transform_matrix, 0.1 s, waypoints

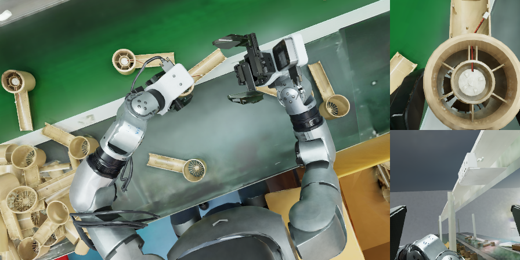R 292 -86 299, 10 74 66, 100 -7 -7, 80. L 331 -18 85, 25 -60 -76, -95 -31 -6, 58. Camera 222 -10 699, -1 0 -100, -33 -94 0
right matrix: 0.010 0.995 0.099 0.292 -0.664 -0.068 0.744 -0.086 0.747 -0.073 0.660 0.299; gripper: 0.080
left matrix: 0.200 -0.948 0.249 0.331 -0.733 -0.314 -0.603 -0.018 0.650 -0.062 -0.758 0.085; gripper: 0.058

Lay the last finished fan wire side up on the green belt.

right matrix: 0.015 0.995 0.095 0.292 -0.657 -0.062 0.751 -0.085 0.754 -0.074 0.653 0.299
left matrix: 0.263 -0.898 0.353 0.356 -0.696 -0.430 -0.575 -0.026 0.668 -0.094 -0.738 0.088; gripper: 0.037
